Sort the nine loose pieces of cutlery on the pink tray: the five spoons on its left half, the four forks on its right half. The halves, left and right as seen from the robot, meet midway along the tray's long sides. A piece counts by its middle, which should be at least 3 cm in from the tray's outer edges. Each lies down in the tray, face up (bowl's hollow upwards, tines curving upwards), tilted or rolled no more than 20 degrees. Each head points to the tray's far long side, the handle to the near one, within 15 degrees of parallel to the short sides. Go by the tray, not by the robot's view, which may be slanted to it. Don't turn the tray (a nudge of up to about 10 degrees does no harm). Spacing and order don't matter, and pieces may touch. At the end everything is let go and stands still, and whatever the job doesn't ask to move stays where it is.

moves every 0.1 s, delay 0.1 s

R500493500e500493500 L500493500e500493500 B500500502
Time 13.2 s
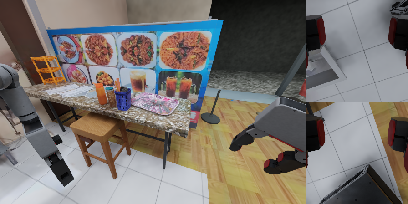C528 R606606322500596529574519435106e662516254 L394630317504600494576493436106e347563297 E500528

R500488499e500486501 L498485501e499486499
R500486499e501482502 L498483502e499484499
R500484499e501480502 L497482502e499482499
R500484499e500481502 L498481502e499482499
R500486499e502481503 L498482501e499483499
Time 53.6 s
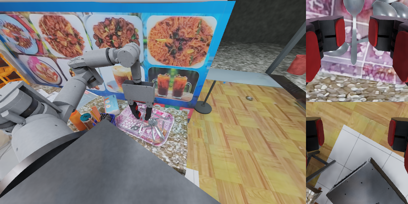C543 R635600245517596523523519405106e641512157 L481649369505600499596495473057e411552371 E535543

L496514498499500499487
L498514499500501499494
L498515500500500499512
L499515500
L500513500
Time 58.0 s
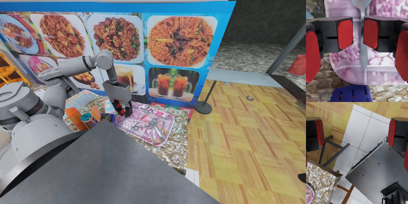C543 R619605259489595529502529404106e646518161 L444658384504600497589495455003e379561361 E535543

R447517545505513531500 L500496500500500500530
R447516545506513531500 L500488500500500500522
R447516545506513531500 L500479500500500500530
R447516544505513531500 L508470496500509500540
R446518543505513531500 L516465492500519500540
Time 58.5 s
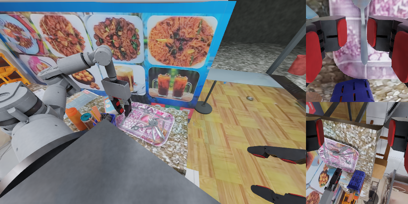C543 R591614284448572546462529412106e653533164 L444650384503600497587496451081e384559363 E535543

R446515544506513531500 L535480482501528501527
R444516541505513532500 L553495474502533501538
R442516537505513531500e510552524 L558502469501534501508
R441515536504513531500e505573525 L558502470501534501500
R439514532503513532500 L559502469501535501500
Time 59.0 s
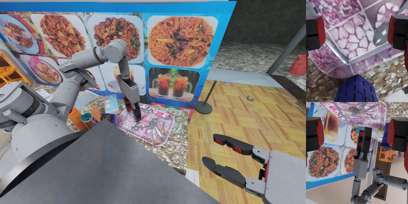C543 R561622305431529566433507426106e656560171 L470645371501600498545498411106e404555370 E535543

R438513527504513531500 L558502470501534500500
R452511519502510524500 L547502476501527500500
R466507514501507518500 L534501483501520500500
R482504506501503509500 L517501491501510500500
R496503501 L504500498
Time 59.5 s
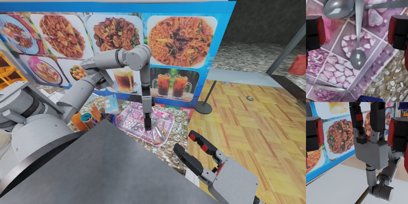C543 R539627314436501577424483437106e646600174 L492646360500600499503499400106e426552371 E535543

hold
hold
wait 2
L495501499500500500471
L489503499500500500471
L488507499500500500477
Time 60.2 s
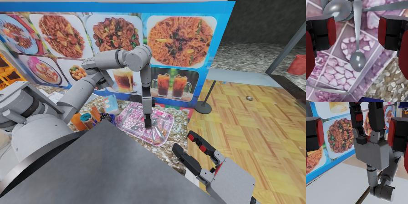C543 R539627315436500577424483437106e645602174 L490647360500600500503500400067e425553371 E535543

L489510499500500500486
L491513500500500500512
L494514500500499500486
L497515500
L499516500500500500511
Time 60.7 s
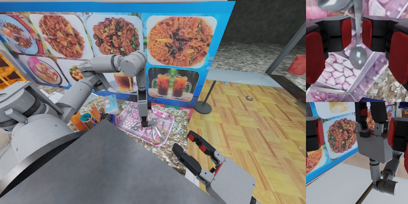C543 R539627315436500577424483437106e645602174 L485653360500600500504500400046e421557371 E535543

L499515500500500500495
L500513500
L500511500500500500511
L500510500
L500508500
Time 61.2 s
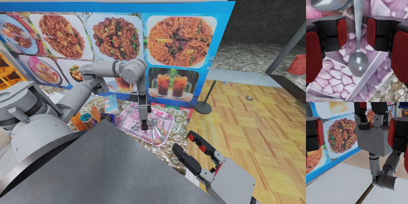C543 R539627315436500577424483437106e645602174 L485660360500600500504500400030e420560371 E535543

L501505500500500500508
L500502500500500500473
L500501500500500500461
hold
hold
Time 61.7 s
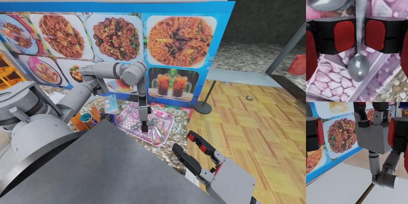C543 R539627315436500577424483437106e645602174 L485661360500600500504500400002e419561371 E535543

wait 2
L500498500
L500497500
L500489500
L500481499
L509477500e513491500
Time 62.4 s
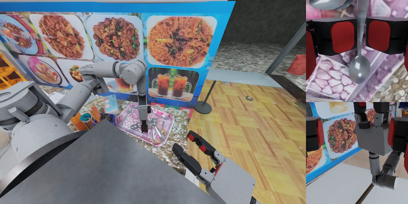C543 R539627315436500577424483437106e645602174 L485658360500600500504500400002e421560371 E535543

L518476499e522489499
L513485499
L503496499
hold
hold
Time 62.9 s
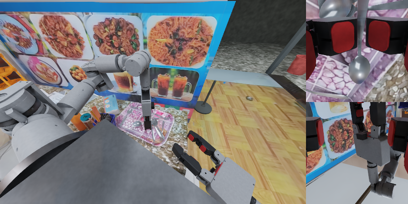C543 R539627315436500577424483437106e645602174 L490651360500600500503500400002e425556371 E535543

hold
L500490503500493500499
L499481506500487500499
L499480506500470500499
L500482505500455500499
L500484505500451500499
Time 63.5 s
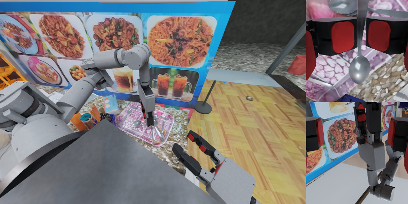C543 R539627315436500577424483437106e644602175 L490644362500600500546500411002e425551371 E535543

L499484506500451500499
R491502512 L499484508500450500499
R481505525499500501500 L499485510500450500499
R471507538 L498489512500451500499
R463508547499500501500 L498491514500451500499
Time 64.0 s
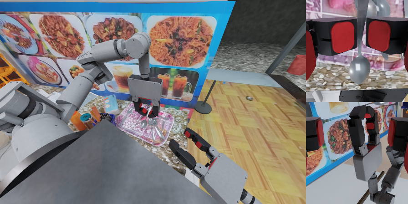C543 R533629325436500577424482437106e640606185 L489636367500600500599500485002e425545370 E535543

R461508550499500502500 L498493515500451500499
R459505549499499502500 L498495516500452500499
R462501543499500502483 L498496513500462500499
R467498536499500501483 L499497509500472500499
R469498533 L499499505500486500499
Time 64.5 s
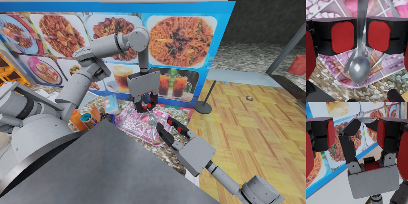C543 R513632349436500577425478438094e625613210 L488634374499600500581501559002e424542370 E535543

R469498533500499500492 L500500501500497500499
R473498529500500500479
R477498525500500501505
R486499515500500501460
R493498505501500500460
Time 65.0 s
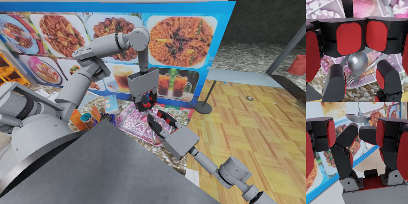C543 R501632363436500577425478438009e613612223 L487634374499600500579501562001e423541370 E535543

R498500502500500500496
R500500500500500500470
hold
hold
hold
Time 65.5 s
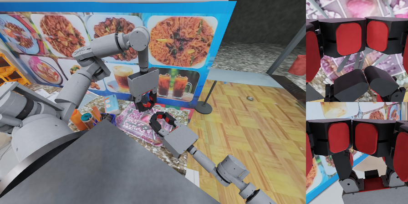C543 R501632363436500577425478438002e615612221 L487634374499600500579501561001e423542370 E535543

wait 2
R515498482500500499540 L497501498500512500540
R529496464501500499540 L495503496500523500540
R537495454501499499540 L493506494500535500540
R543498450500500499540 L489509493500545500540
R543497449500501499540 L489508492500548500540
R543496449501500499531 L489508492500547500533
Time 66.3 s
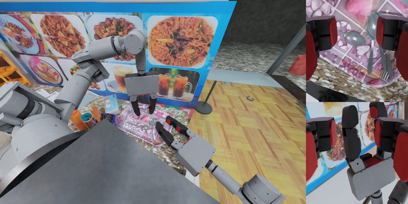C543 R519629339436500577425481437074e631610202 L484636371500600500600500496069e420545371 E535543

R543498449501500498537 L490508492500547500540
R542496450501500498507 L489508492500547500509
R535499461 L489509492500547500500
R525499471 L489509492500547500500
R513500485 L490508492500548500500
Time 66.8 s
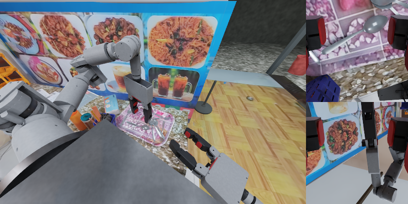C543 R538627317436500577424483437106e643603179 L478641366500600500559500419106e414551371 E535543

R504500496 L489508492500548500500
L489508492500547500500
L489508492500546500500
L492507494500536500500
L494505496500526500500
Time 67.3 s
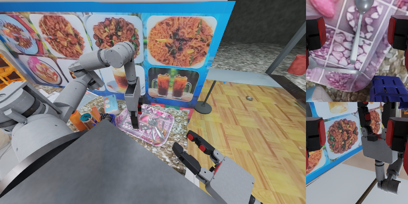C543 R539627315436500577425483437106e644602175 L473645362500600500479500402106e410556371 E535543

L497502498500513500500
hold
hold
hold
L496502501500499501474
L492504502500498501474
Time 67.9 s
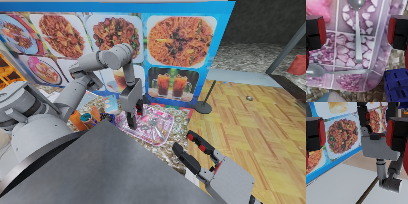C543 R539627315436500577425483437106e644602175 L472646362500600500468500405080e408558371 E535543

L490508502500498500475
L490511502500498500485
L493513502500498500511
L496513502500499500486
L498515501500500500509
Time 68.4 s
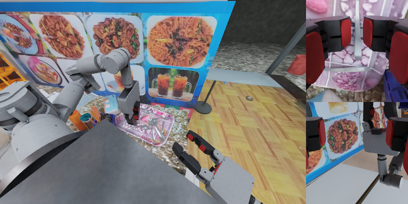C543 R539627315436500577425483437106e644602175 L467651363499600500471500404042e404561370 E535543

L499516500500500500505e497516498
L499514500e498516498
L500513500500500500506
L500512500500500500516
L500510500
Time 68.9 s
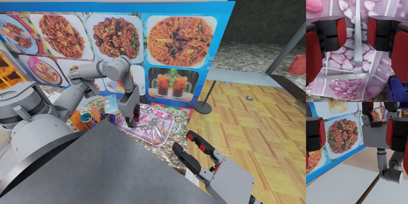C543 R539627315436500577425483437106e644602175 L467659363499600500471500404036e403566370 E535543

L500507500500500500507
L500505500500500500515
L500503500500500500460
L500501500500500500465e500506499
Le500505499
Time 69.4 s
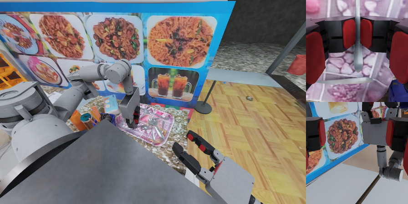C543 R539627315436500577425483437106e644602175 L467661363499600500472500404002e402568369 E535543

hold
hold
hold
hold
L500499500
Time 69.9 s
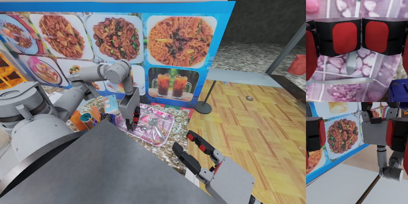C543 R539627315436500577425483437106e644602175 L467661363499600500471500404001e403569369 E535543

L500497500
L500489500
L500481499
L511477499
L523475498
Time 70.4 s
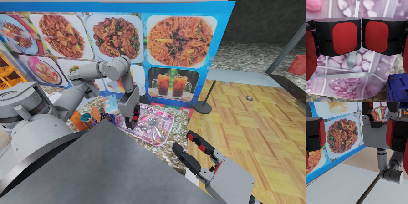C543 R539627316435500576425483436106e644602175 L468655363499600500472500404001e405567370 E535543

L516485498e518497503
L505496500e505503500
hold
hold
hold
